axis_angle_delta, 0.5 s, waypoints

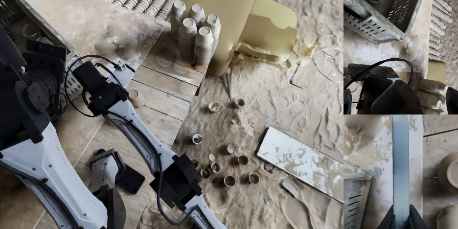R 217 358 120, 39 44 -81, 8 -89 -45, 12. L 116 366 358, 44 53 -73, 77 20 61, 96. Camera 48 13 785, 28 17 -94, 53 -85 0

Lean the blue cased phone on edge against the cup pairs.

right position: -0.2 -1.5 -3.3; rotation: -0.99 0.00 -0.13 7.3; gripper: 0.0
left position: 0.0 0.6 0.2; rotation: 0.68 -0.17 0.72 1.4; gripper: 9.6
